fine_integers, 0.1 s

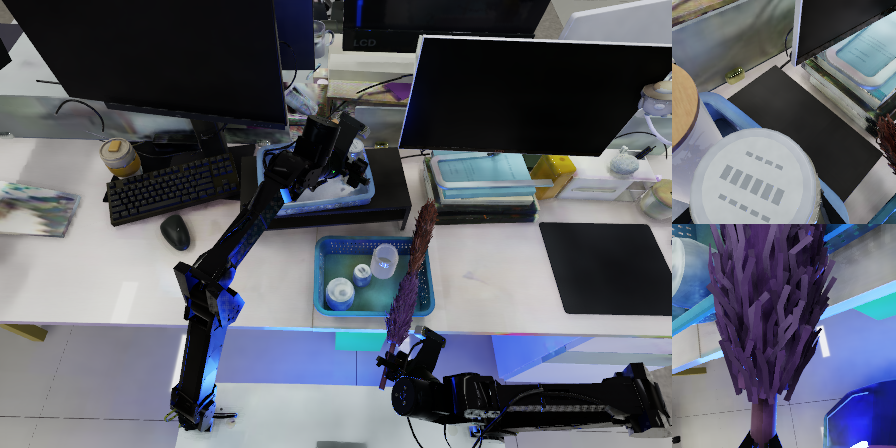R 116 -97 78, 62 40 -68, -18 -77 -62, 3. L 499 -6 265, 62 -50 -61, -62 -78 0, 53. Camera -88 29 953, 52 0 -85, 2 -100 2
11560,-9713,7843,-23988,5078,-7597,310,49871,-599,26454,24368,-8437,12026,5329

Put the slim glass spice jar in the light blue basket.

11271,-9291,7722,-23855,5162,-7150,0,50674,-242,22975,24963,-7626,12313,1204
